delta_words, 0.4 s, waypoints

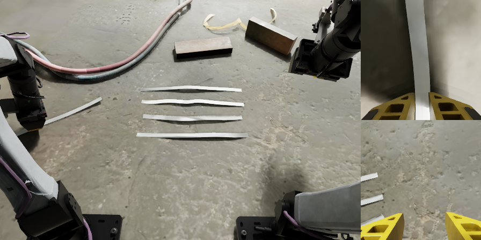R 302 380 402, 14 87 47, 95 0 -30, 39. L -444 551 366, -30 94 -18, -52 0 85, 13. Camera 564, -1 82 57, 100 1 0

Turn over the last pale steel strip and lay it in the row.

R right 0 open 1 L right 3 up 34 near 3 tipnear 1 tipright 1 close 13
